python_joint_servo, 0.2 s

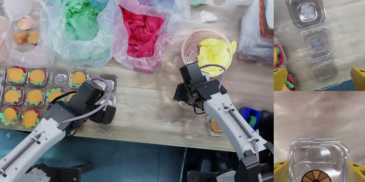R joints 22 97 68 -53 8 38, 313 -208 78, 17 -8 -98, -28 -96 2, 73. L joints -33 81 57 -46 0 -16, 261 139 109, 28 -19 -94, -30 -95 10, 90. Camera 107 -8 953, 25 1 -97, 3 -100 0
right.servo_j([0.379, 1.695, 1.184, -0.927, 0.146, 0.661])
right.gripper.move(0.073)
left.servo_j([-0.580, 1.421, 0.996, -0.798, 0.008, -0.286])
left.gripper.move(0.090)

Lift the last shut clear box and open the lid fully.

right.servo_j([0.579, 1.817, 1.366, -1.088, 0.265, 1.331])
right.gripper.move(0.070)
left.servo_j([-0.415, 1.355, 1.047, -0.865, 0.456, 0.273])
